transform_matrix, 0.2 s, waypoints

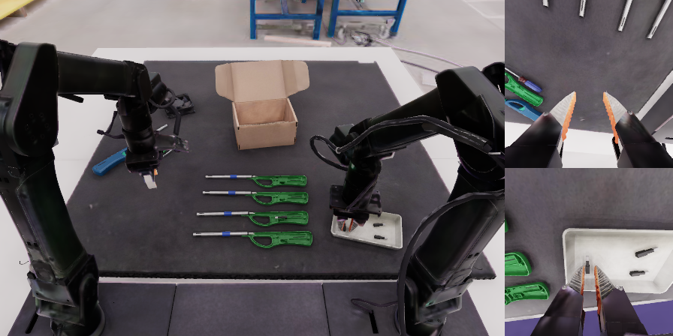R 225 -220 25, -2 0 -100, -21 -98 1, 16. L 311 223 98, -1 0 -100, -98 -17 1, 40. Camera -220 -7 623, 73 0 -69, 0 -100 -1
right matrix: 0.977 -0.212 -0.017 0.225 -0.212 -0.977 -0.003 -0.220 -0.016 0.007 -1.000 0.025; gripper: 0.016
left matrix: 0.172 -0.985 -0.012 0.311 -0.985 -0.172 0.002 0.223 -0.004 0.011 -1.000 0.098; gripper: 0.040

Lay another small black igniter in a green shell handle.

right matrix: 0.975 -0.223 -0.013 0.227 -0.223 -0.975 -0.002 -0.220 -0.013 0.005 -1.000 0.017; gripper: 0.017
left matrix: 0.172 -0.985 -0.011 0.311 -0.985 -0.172 0.001 0.223 -0.003 0.010 -1.000 0.098
